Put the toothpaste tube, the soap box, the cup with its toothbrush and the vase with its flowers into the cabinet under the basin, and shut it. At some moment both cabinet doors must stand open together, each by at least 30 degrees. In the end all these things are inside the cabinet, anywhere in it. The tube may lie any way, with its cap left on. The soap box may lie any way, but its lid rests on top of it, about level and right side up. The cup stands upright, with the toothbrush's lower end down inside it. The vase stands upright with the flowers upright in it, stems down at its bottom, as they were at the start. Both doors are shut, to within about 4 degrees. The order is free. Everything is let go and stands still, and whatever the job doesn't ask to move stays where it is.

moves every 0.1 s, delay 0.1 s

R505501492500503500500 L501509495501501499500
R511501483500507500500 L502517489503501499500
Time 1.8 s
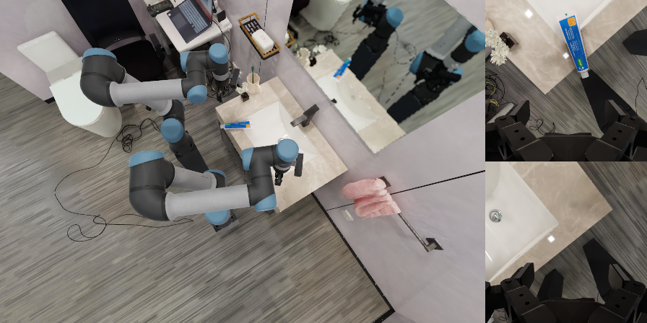C573 R541752310504600499483500402085 L475756418498600502479501402085

R521503464500514500492 L503536478507503500500
R529505448500520501492 L504552469512504502500
R536507422500528501484 L504569459517506503500
R539509401500535501484 L504581452521507503500
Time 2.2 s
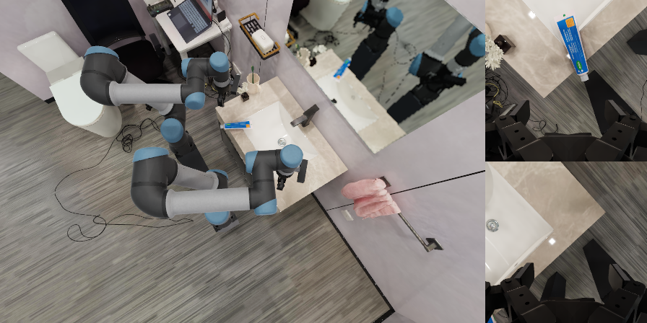C573 R545752303504600499473500404082 L476763413498600507477506403085

R534511371501544501479 L504589447523508503491
R528513347501551501481 L503594445525509502491
R508514326501557501476 L502595444526509501486
R489516312501561501478 L500596444527510500486
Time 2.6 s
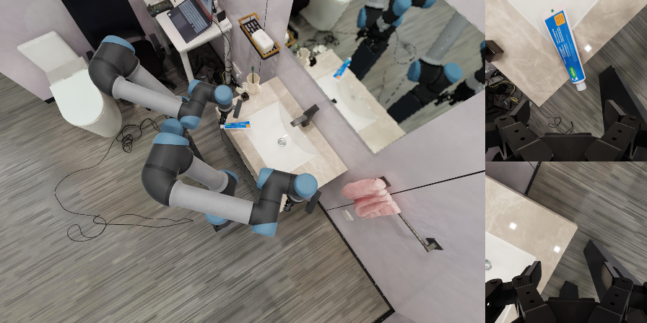C573 R554754275503600498442500418065 L478784401497597525471523407081

R460516308501563501474 L498596444528511498490
R436517309502564501477 L496596444528511497490
R409517322502563501475 L494596444529512495490
R388517334502563501478 L492595445529513493490
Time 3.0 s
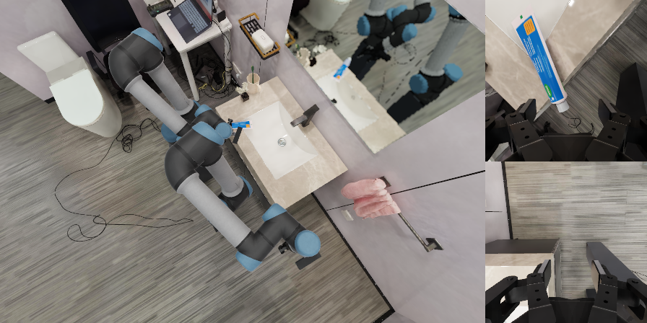C573 R548757229501600498409500458042 L478807386500589546464543417069

R374516358502559500478 L492593449528514492490
R365516379502556500481 L492591452527515490490
R365515405501551500481 L494589457526516489490
R369514425501546500484 L496587461525516488491
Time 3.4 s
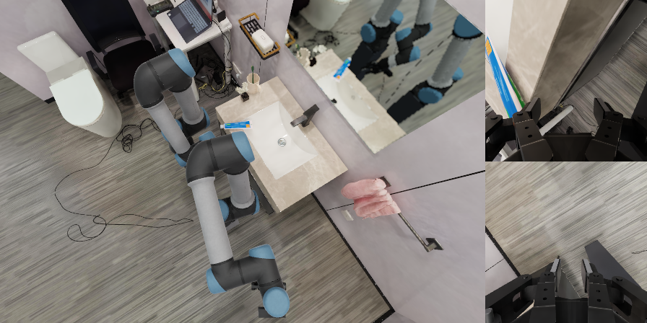C573 R519760192500600499400500507022 L477829372512576564459562433059

R380512446501540500486 L499588466523517487490
R390511460501535500488 L502590468522518487491
R406510473501530499491 L507595472521520486492
R419509482501525499492 L511599474520521485492
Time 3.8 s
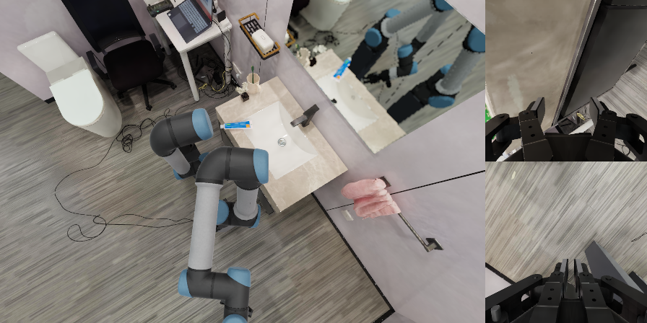C573 R490763177500600499409500541007 L476850363528560575459578453050

R437507490501519499494 L519596483518521486500
R452506494501514500500 L525592490516520486500
R469505498501509500500 L533572503512516490500
R482504499501506500500 L538555512508512493500
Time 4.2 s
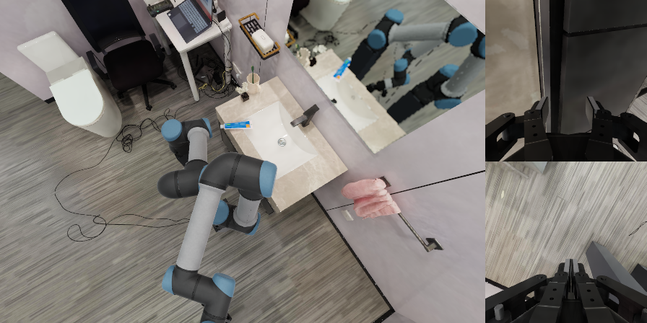C573 R473764173500600499417500556001 L480873357547544576463588472044

R491503500501503500500 L536534516505507496500
R496503501 L532519518503504498500
R498503501 L522509515
R499502501 L514504511
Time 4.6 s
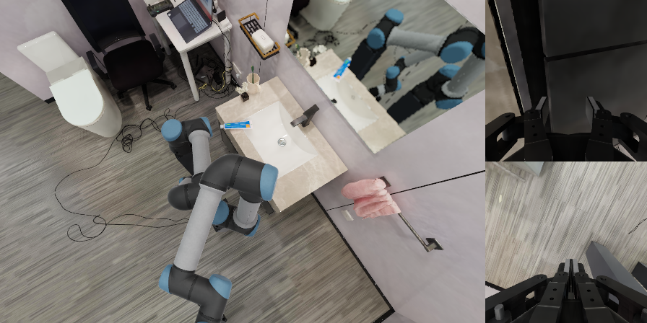C573 R470764173500600500419500559001 L489883359555538574465591479044

R499502501 L507502507
R500502501 L503501505
L501500503
L501500503
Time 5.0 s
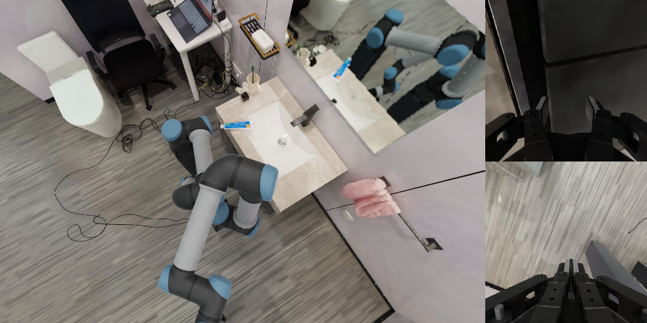C573 R470765173500600500419500559001 L491884361556538574465591480044

L500500503
L500500502
hold
hold
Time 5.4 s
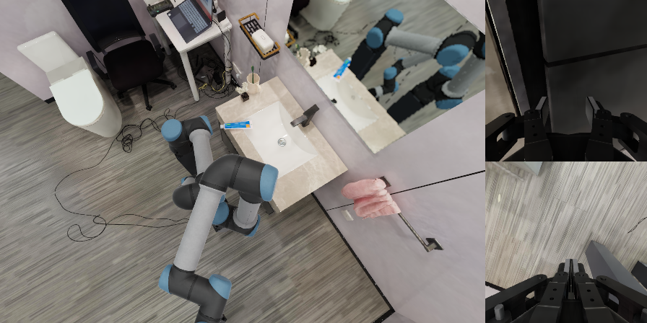C573 R470765173500600500419500559001 L492884362556537574465592480044

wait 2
L504500502
L507500505
L511501507
L513502508
L513503507
L513504506
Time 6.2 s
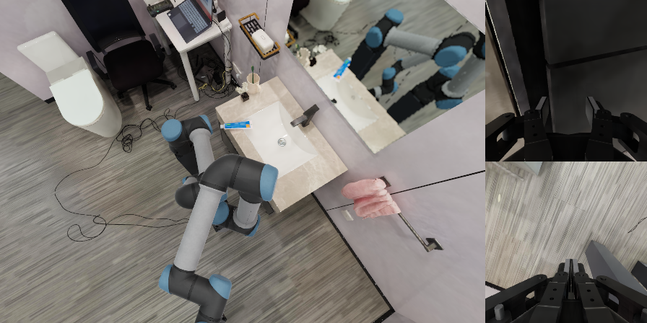C573 R470765173500600500419500559001 L494884363556537574465592480044

L510505505
L508505503
L505505502
L503505500
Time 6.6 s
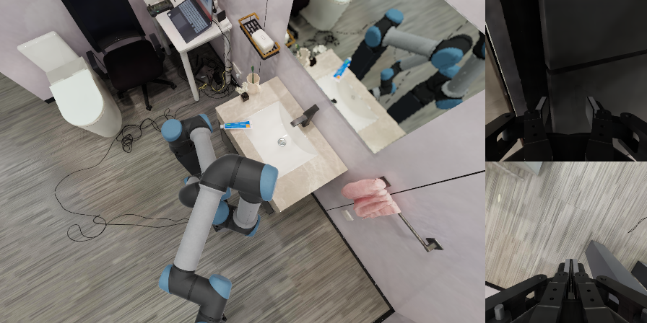C573 R470765173500600500419500559001 L496885365556537574465592480044

L502504500
L501503499
L501502499
L501501499
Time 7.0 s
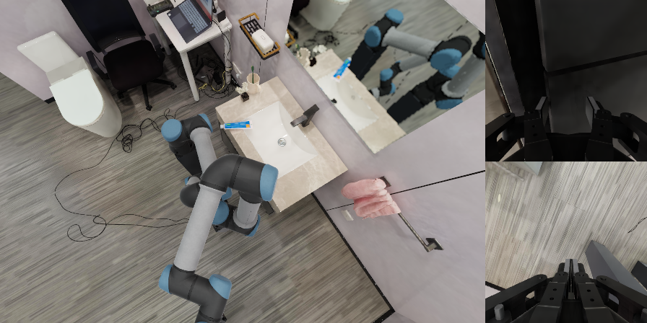C573 R470765173500600500419500559001 L497886365556537574465592481044

L501501499
L501501498
L501501498
L501501498
L499501497
L496501496
L491501493
L486501490
L482501488
L478501486
L478501486
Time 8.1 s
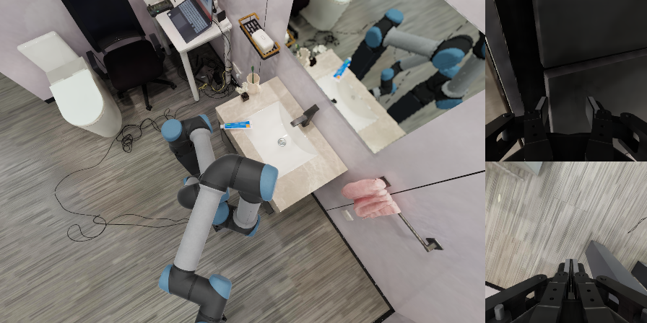C573 R470765173500600500419500559001 L494886364556537574465592481044

L478500486
L483500489
L488501492
L493496494
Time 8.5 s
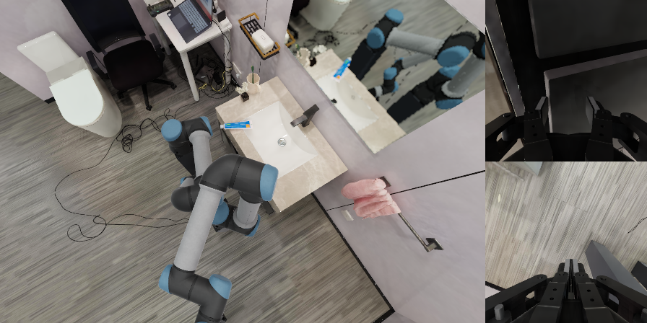C573 R470765173500600500419500559001 L489886361556537574465592481044

L496492495498500501500
L499491496497501503506
L501491497497503505506
L502494497496504507509
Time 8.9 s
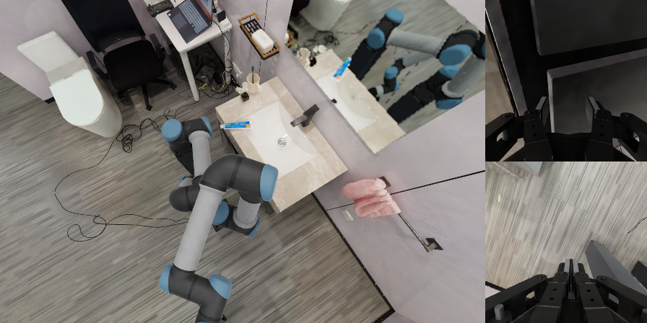C573 R470765173500600500419500559001 L488885360556538574464591480044

L503497498495505509509
L505499498495505510507
L506501499495505511506
L507503499495505511507
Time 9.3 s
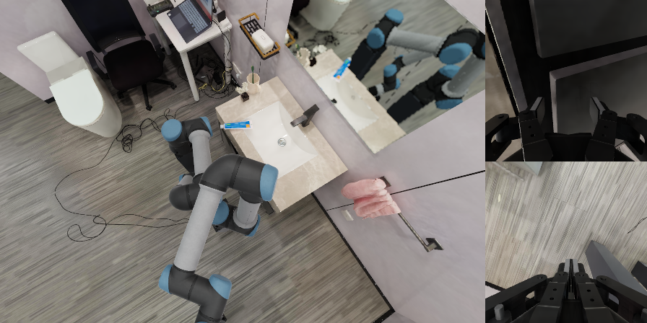C573 R470765173500600500419500559001 L489884360555544571457588479053

L508504500494505511507
L510504501494504512500
L511504502494503512500
L511507503494501513500
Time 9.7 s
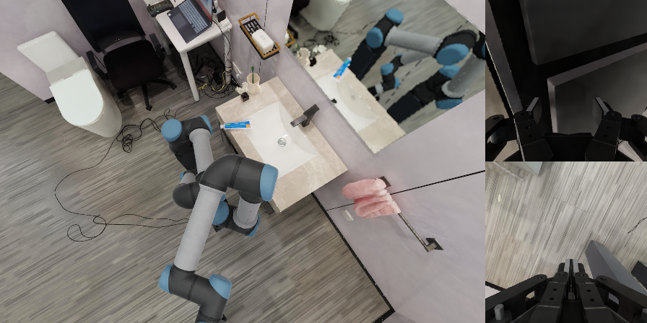C573 R470765173500600500419500559001 L491885361553552567448582477059

L510510503493500513500
L503510500493501513500
L496510496493502513500
L487505492493504513500
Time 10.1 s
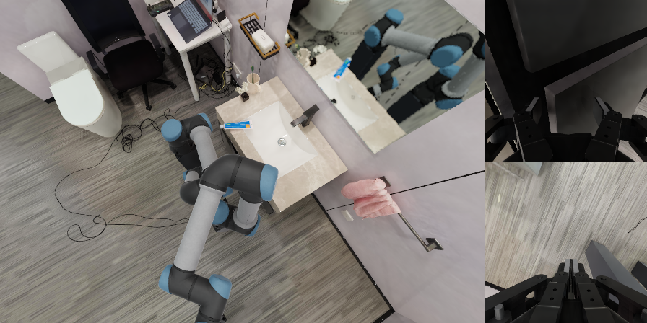C573 R470765173500600500419500559001 L493887362548561564439575474060

L480501489494506513500
L477499488493507515500
L476497488493507516500
L476497488492507519500
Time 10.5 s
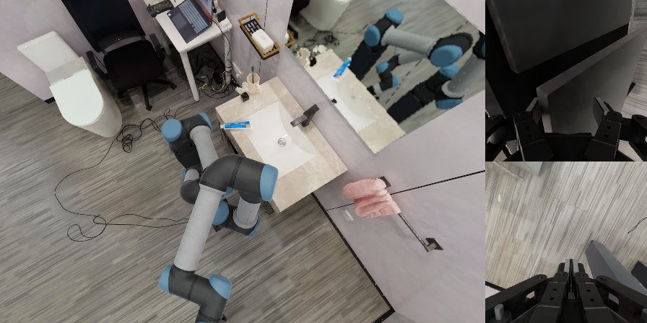C573 R470765173500600500419500559001 L489888360543569559430566473060

L477497489492507520500
L474497488492508522500
L471497488491508523500
L465496487492510526500
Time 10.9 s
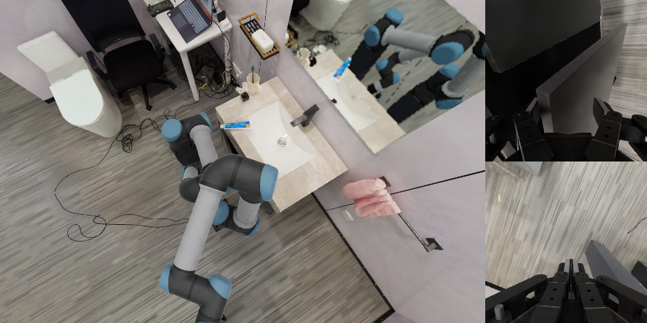C573 R470765173500600500419500559001 L483888358534578552419552475060

L461495486492511527500
L457493487494512530500
L456492488496513531500
L455491490497513532500
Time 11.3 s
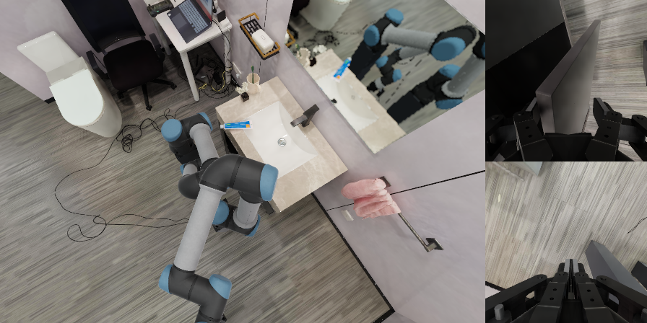C573 R470765173500600500419500559001 L474887356519587546407531480060

L455490491499513532500
L454490493499514532500
L453489495499514532500
L452490497498515532500
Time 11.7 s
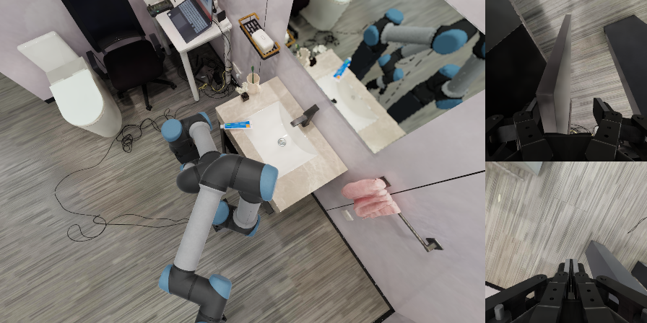C573 R470765173500600500419500559001 L463885354501590544401505491060

L452490498497516532500
L451491500498517531500
L450491502499517531500
L448492504501518531500
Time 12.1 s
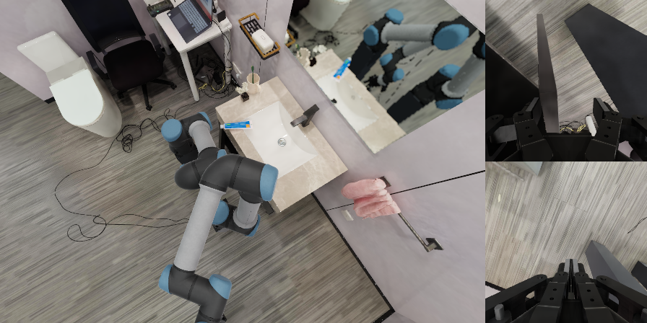C573 R470765173500600500419500559001 L451883354483588545402479504060

L447492506502519530500
L448493507503519528500
L450493508504518526500
L458495508504516521500
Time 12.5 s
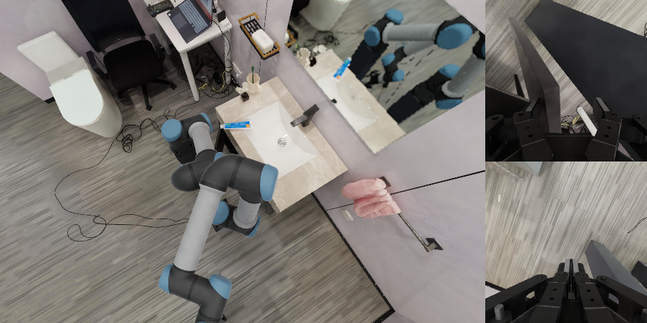C573 R470765173500600500419500559001 L439881356469581550412455518060

L465496507504513517500
L476497505503509512500
L485499502502505507500
L492499501501503504500
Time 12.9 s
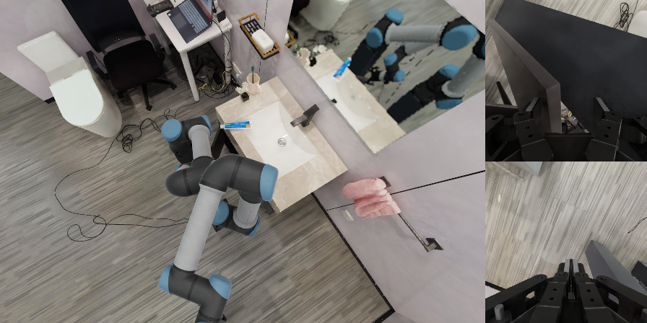C573 R470765173500600500419500559001 L430880358463574557423442525060

L496500499
L498500499
L499500499
L499500499
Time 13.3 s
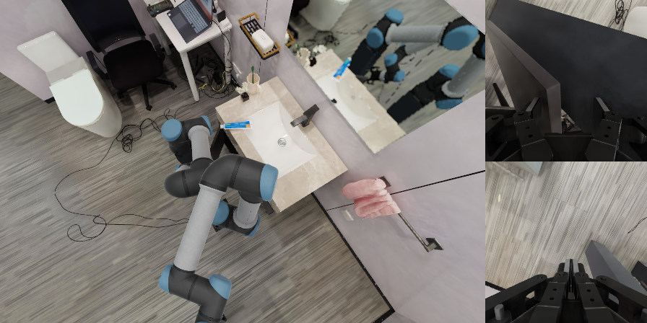C573 R470765173500600500419500559001 L429880358462572558425440526060

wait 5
L502492497
L503484495
L508475490500500498500
L512468487501499494500
L521470485502498485500
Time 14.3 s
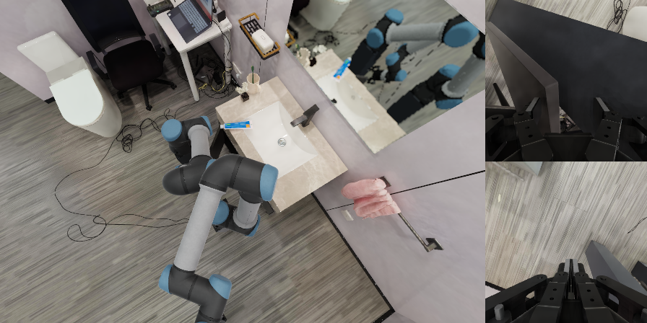C573 R470765173500600500419500559001 L429877357463572558424440526060

L528473483504496477500
L537483483505493466500
L545491483505491458500
L551499484505489451494
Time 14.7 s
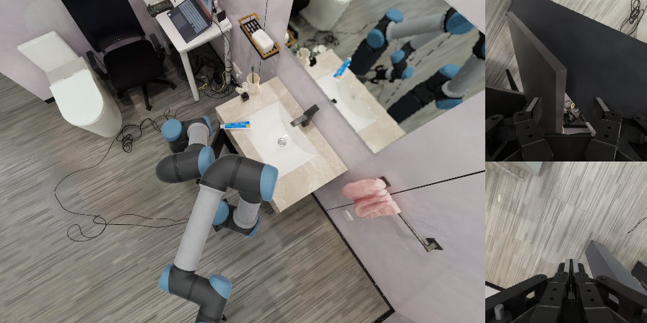C573 R470765173500600500419500559001 L435871353474576559415453522060

L555505484504487448494
L557509485503486445492
L558511485501486444490
L558513487500486444495
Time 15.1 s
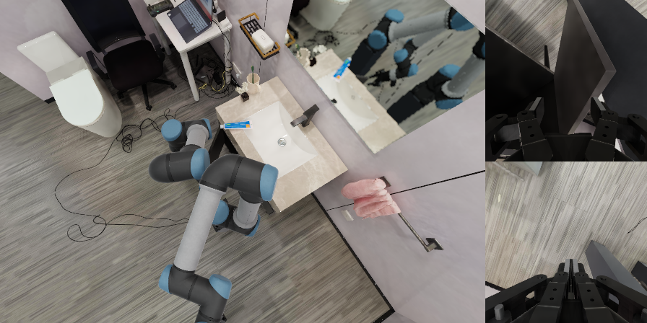C573 R470765173500600500419500559001 L448872349501579561401492512054

L558514487499487444495
L558515489497487444495
L558516490496488443500
L560516491495489443495
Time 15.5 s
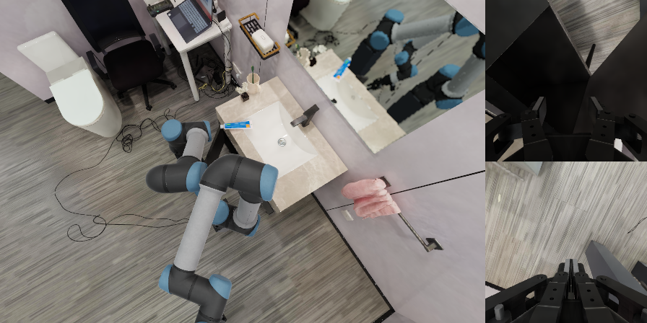C573 R470765173500600500419500559001 L461875346530572562407538500049

L561517493494489443495
L566517495492490445500
L569518497491491447500
L570517501492493457500
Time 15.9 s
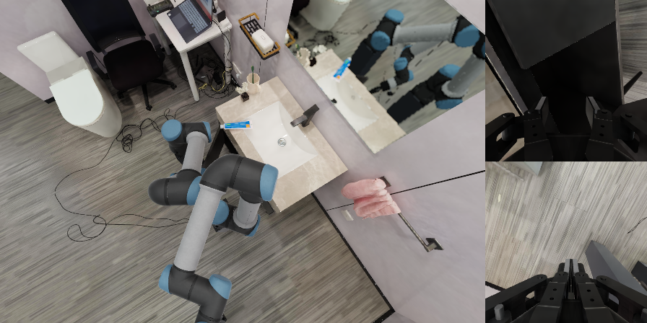C573 R470765173500600500419500559001 L476879344554555563435576489044

L570515506493494466500
L561512511495496478500
L552509516497498487500
L541506517498499494500
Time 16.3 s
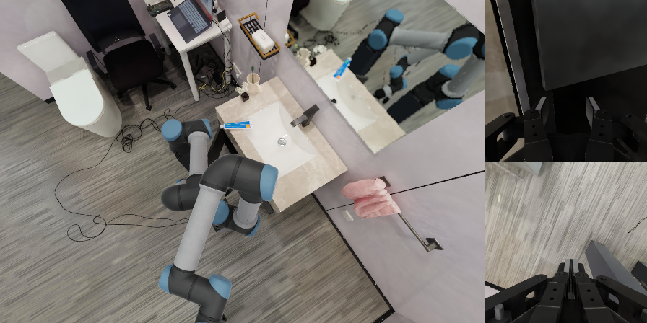C573 R470765173500600500419500559001 L492883344566541563462590481044

L533503517499500497500
L526502515
L521502514
L518503512
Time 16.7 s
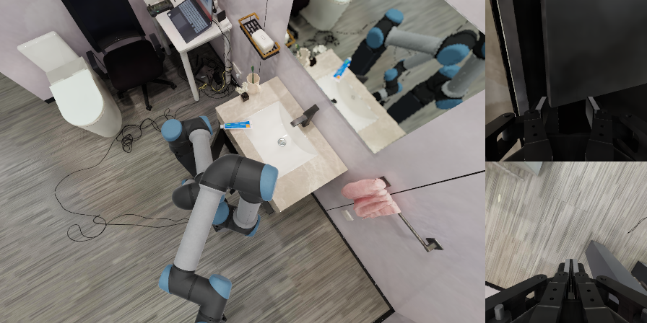C573 R470765173500600500419500559001 L501884348567540563465591480044

L515505510
L511506508
L508506505
L505505504
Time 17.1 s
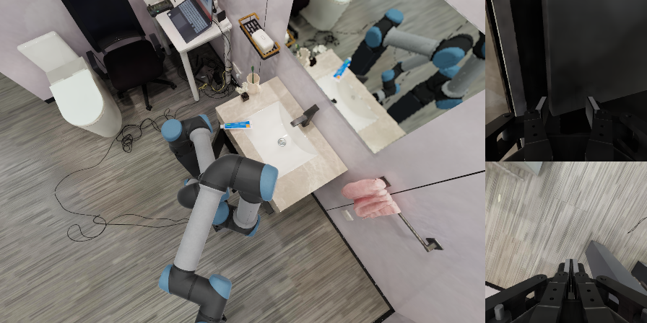C573 R470765173500600500419500559001 L504886350567539563465592480044

L503503502
L502501502
L502501502
L501501501
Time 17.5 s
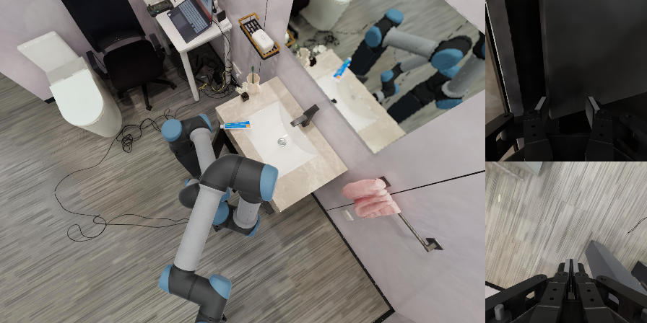C573 R470765173500600500419500559001 L505886350568539563465592480044

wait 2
L499501500
L497500498
L491500495
L487500492
L482500489
L479500487
L478500487
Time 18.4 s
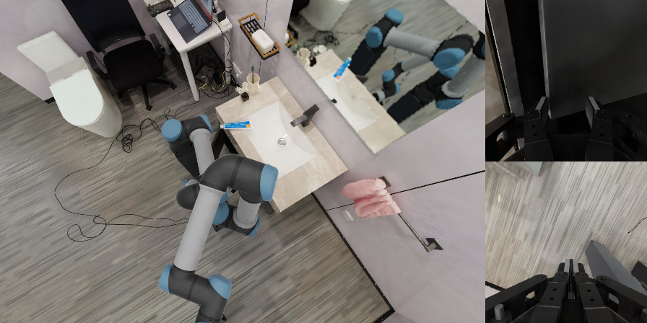C573 R470765173500600500419500559001 L503886349568539563466592480044

L479500487
L484500490
L489500494
L494495496
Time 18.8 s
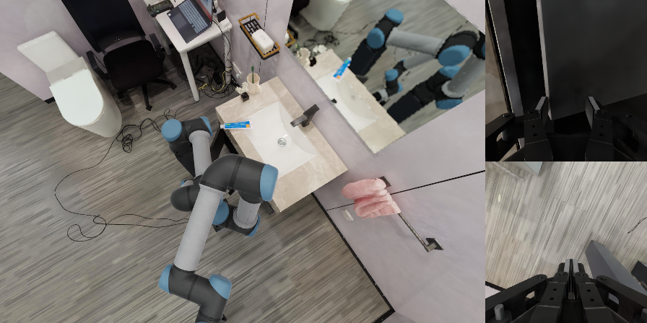C573 R470765173500600500419500559001 L498886346568539562466592480044

L497491498499499501500
L500490498497499503506
L502490498494499504506
L504494497492499506509
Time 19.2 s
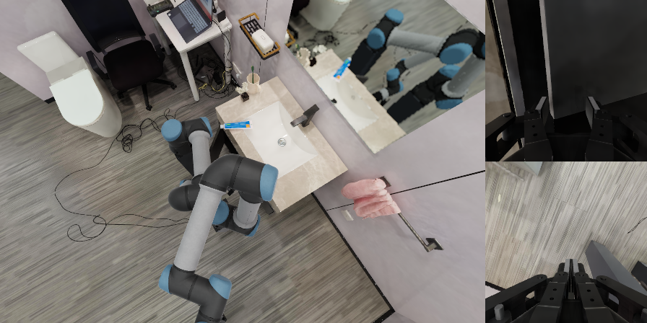C573 R470765173500600500419500559001 L497885345567540562465591479044

L506497497491499507509
L507500497490500507507
L508502498490500508507
L509504499489500508508
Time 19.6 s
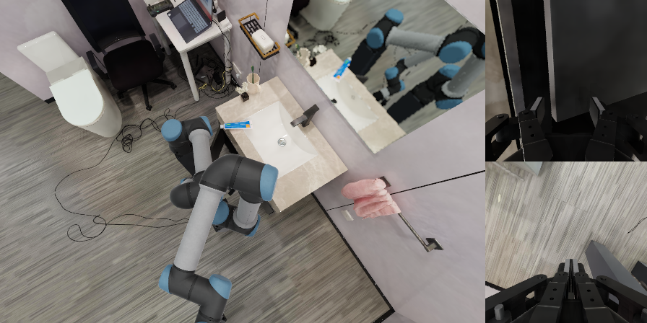C573 R470765173500600500419500559001 L498885344564548560460588473053

L509504501489500509507
L510504503489501509500
L511504506489501509500
L510507506489502509500
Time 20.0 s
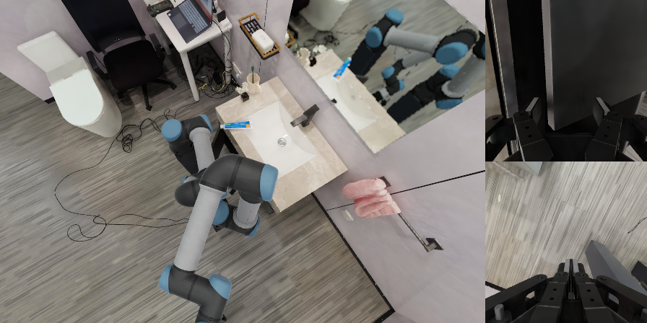C573 R470765173500600500419500559001 L500886344561558555454582466060

L508511507489503509500
L500510502489502509500
L493509497488500509500
L486504491488498509500
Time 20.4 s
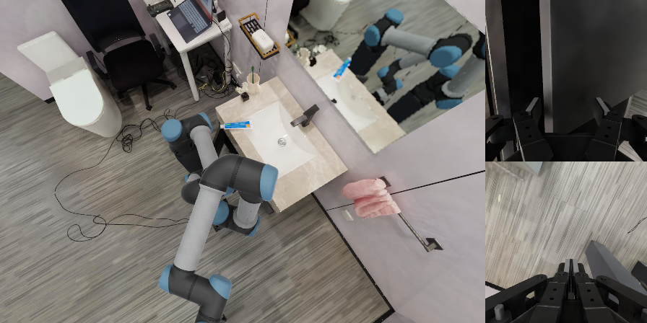C573 R470765173500600500419500559001 L502888345557567548447574459060

L480501487487497510500
L480498485486496511500
L480497485485496512500
L481496483483496514500
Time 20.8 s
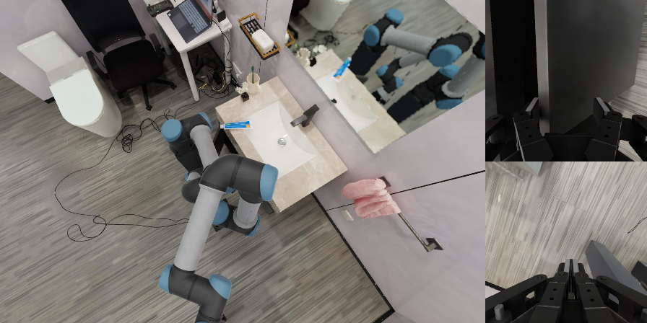C573 R470765173500600500419500559001 L498889342550576541442565451060

L481496483481496514500
L478496478478494515500
L475495475476492516500
L473494470475490518500
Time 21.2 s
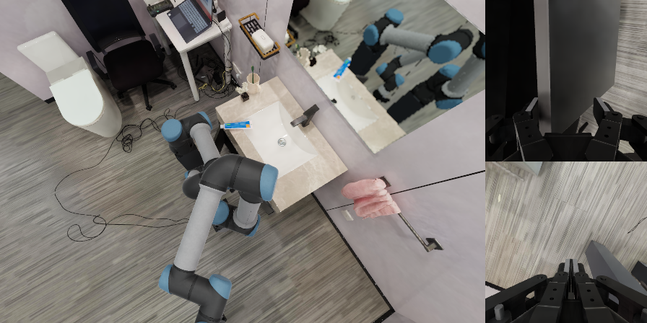C573 R470765173500600500419500559001 L493889338539587531437549440060

L472492467474488519500
L473490466474487520500
L474489465474486520500
L475488465473486520500
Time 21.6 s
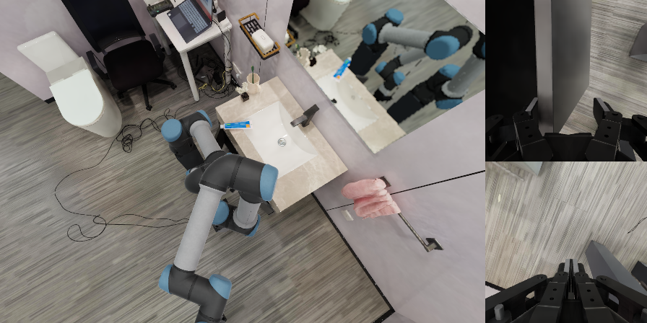C573 R470765173500600500419500559001 L486888330522597514437525427060

L477488465473486519500
L479488465472486518500
L481488466471486517500
L483488466470486515500
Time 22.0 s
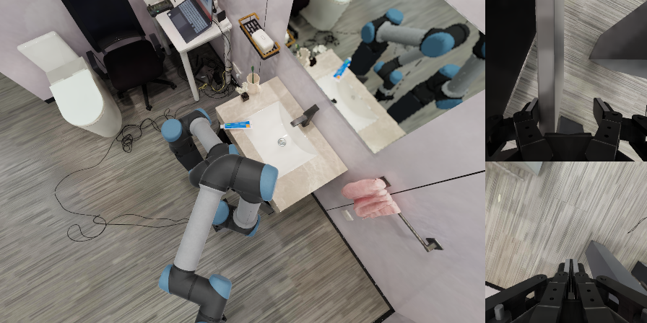C573 R470765173500600500419500559001 L479886322505600494444498417060

L484489468470486514500
L486489469469486513500
L487490470469486512500
L488491471468486510500
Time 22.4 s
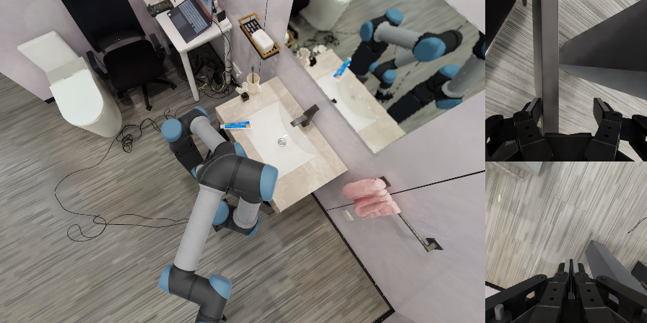C573 R470765173500600500419500559001 L475883314494595470456470415060

L489491472468486509500
L491492475471487508500
L492493478473488507500
L494494483478491506500
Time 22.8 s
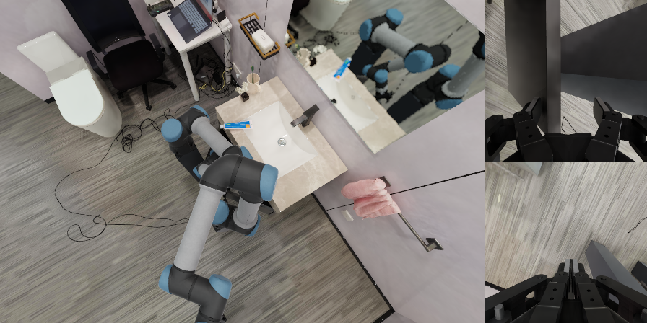C573 R470765173500600500419500559001 L472881307492583445469446422060

L495495486482492505500
L497497491487495504500
L498498495492497502500
L499499498496498501500
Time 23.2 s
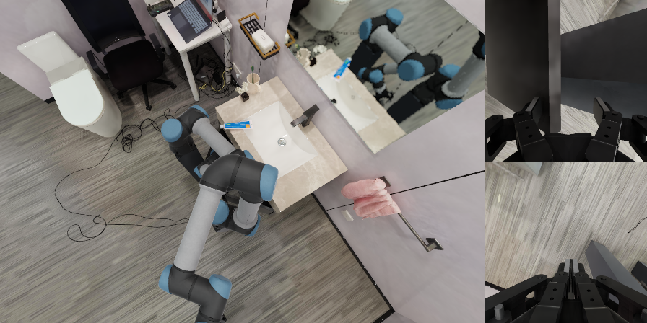C573 R470765173500600500419500559001 L471880303492573432477433430060

hold
hold
hold
hold
